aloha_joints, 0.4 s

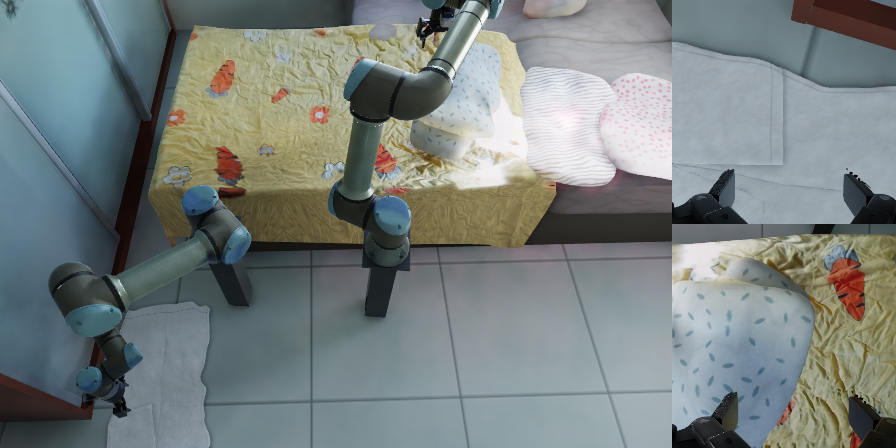R joints 66 -76 68 -83 -91 -30, 596 -418 928, 0 0 -100, -12 99 0, 88. L joints 226 -13 95 -171 -90 -155, -496 602 169, 1 -1 -100, 93 36 1, 87. Camera -801 -195 2011, 52 4 -85, 9 -100 0
[3.936, -0.230, 1.650, -2.982, -1.570, -2.708, 1.00, 1.155, -1.325, 1.184, -1.443, -1.581, -0.524, 1.00]

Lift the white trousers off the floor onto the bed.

[3.948, -0.210, 1.628, -2.992, -1.571, -2.731, 1.00, 1.155, -1.325, 1.184, -1.443, -1.581, -0.524, 1.00]
